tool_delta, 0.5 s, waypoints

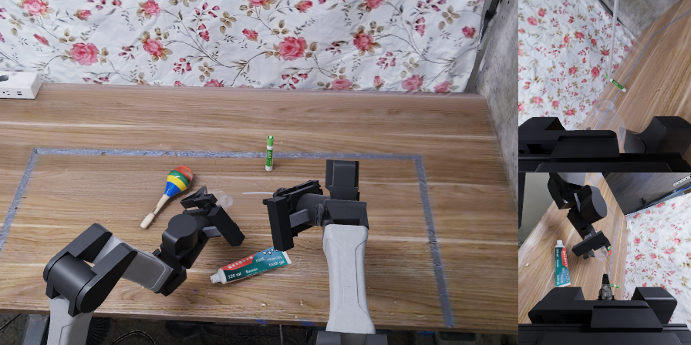R 65 921 691, -63 56 53, -16 -77 62, 27. L -117 1067 797, 42 7 90, 53 79 -31, 56. Camera 1166, 0 77 64, 100 0 0

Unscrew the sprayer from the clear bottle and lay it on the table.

R382460538453456557473 L488518515487496458460
